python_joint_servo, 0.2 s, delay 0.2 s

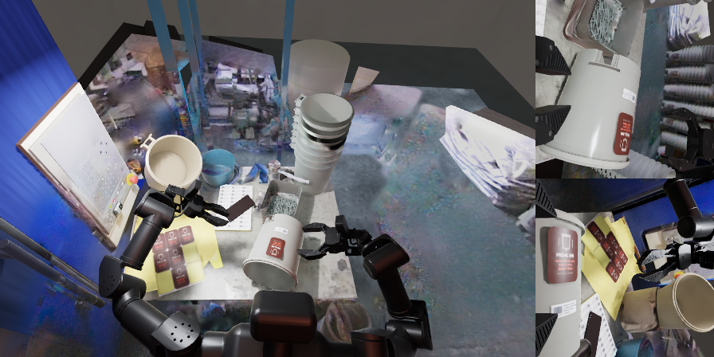R joints -22 -42 0 -131 -45 68 55, 414 -76 287, 15 89 -43, 96 -24 -15, 103. L joints -66 61 -50 -85 40 30 -83, 498 223 280, 1 -81 -58, -99 -10 11, 36. Camera -82 36 1256, 64 2 -77, 6 -100 2
right.servo_j([-0.384, -0.736, -0.008, -2.292, -0.793, 1.188, 0.954])
right.gripper.move(0.103)
left.servo_j([-1.157, 1.066, -0.869, -1.477, 0.696, 0.520, -1.445])
left.gripper.move(0.036)

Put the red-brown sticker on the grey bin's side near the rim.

right.servo_j([-0.354, -0.771, -0.049, -2.279, -0.793, 1.159, 0.995])
left.gripper.move(0.037)
